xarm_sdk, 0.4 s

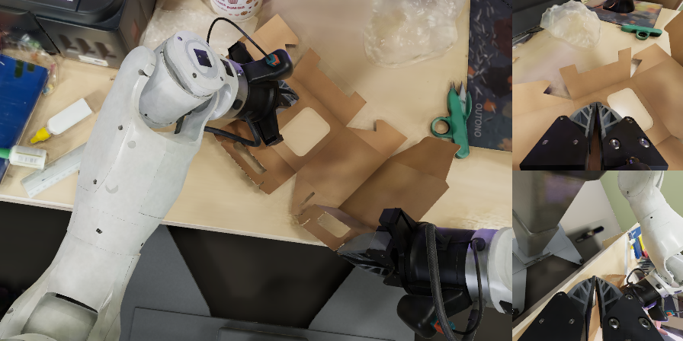R 195 -78 128, 6 73 -68, 47 58 66, 1. L 416 16 14, 30 -55 -78, -88 -47 0, 0. Camera 105 22 811, 24 3 -97, 13 -99 0
right.set_servo_cartesian([195.0, -78.1, 128.0, 135.8, -17.8, 158.0])
right.set_gripper_position(9)
left.set_servo_cartesian([416.0, 15.9, 13.8, -179.9, -38.8, -62.0])
left.set_gripper_position(0)

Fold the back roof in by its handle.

right.set_servo_cartesian([216.2, -68.7, 138.9, 145.8, -18.9, 157.2])
right.set_gripper_position(0)
left.set_servo_cartesian([414.1, 16.5, 9.9, -180.4, -38.2, -61.6])
